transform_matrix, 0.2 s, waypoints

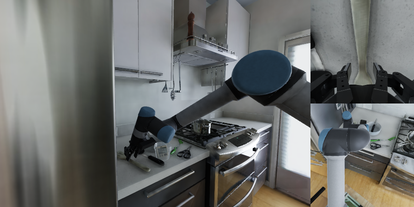R 609 612 36, 36 20 -91, -48 88 0, 43. Camera -65 718 379, 94 -34 -7, -34 -94 0
matrix: -0.799 -0.479 0.364 0.609 -0.433 0.878 0.204 0.612 -0.417 0.005 -0.909 0.036; gripper: 0.043

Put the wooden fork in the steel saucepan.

matrix: -0.797 -0.479 0.367 0.612 -0.433 0.878 0.206 0.613 -0.420 0.005 -0.907 0.032; gripper: 0.044
